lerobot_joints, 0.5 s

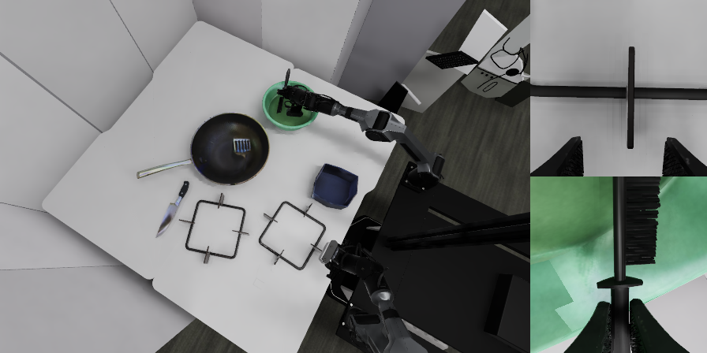R joints 1 148 -134 -41 40 -94, 661 -359 107, 68 -39 -62, 71 59 40, 11. L joints -57 73 -29 36 40 -80, 188 168 91, 40 0 -92, -3 -100 -1, 42. Camera 375 299 1095, 16 -26 -95, -86 -51 0
{"right_j1.pos": 0.6, "right_j2.pos": 147.6, "right_j3.pos": -134.1, "right_j4.pos": -41.4, "right_j5.pos": 40.1, "right_j6.pos": -94.4, "right_grip.pos": 11, "left_j1.pos": -57.3, "left_j2.pos": 73.0, "left_j3.pos": -29.1, "left_j4.pos": 35.6, "left_j5.pos": 40.0, "left_j6.pos": -80.4, "left_grip.pos": 42}

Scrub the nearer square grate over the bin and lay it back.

{"right_j1.pos": 0.6, "right_j2.pos": 147.8, "right_j3.pos": -133.5, "right_j4.pos": -41.6, "right_j5.pos": 39.3, "right_j6.pos": -93.9, "right_grip.pos": 0, "left_j1.pos": -56.9, "left_j2.pos": 74.6, "left_j3.pos": -28.8, "left_j4.pos": 36.9, "left_j5.pos": 38.7, "left_j6.pos": -82.0, "left_grip.pos": 42}
